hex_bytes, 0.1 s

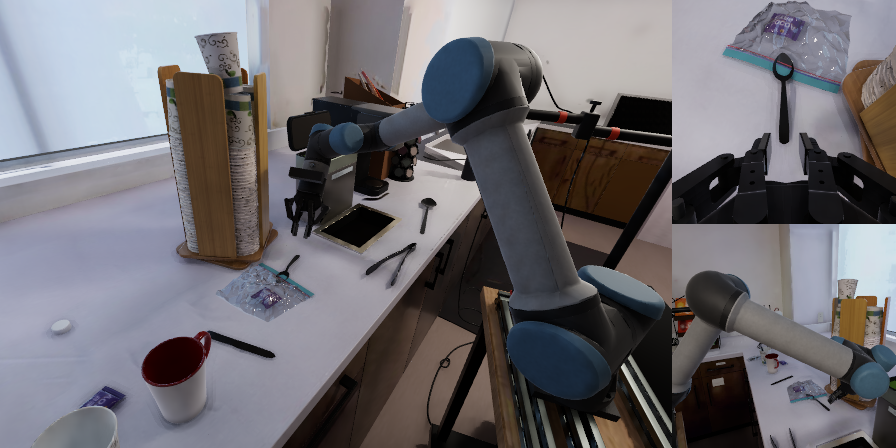R -60 464 784, -15 82 -55, -96 0 27, 26. Camera 536, 4 48 87, 100 -8 0

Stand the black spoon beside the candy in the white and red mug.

800800800800800800B09
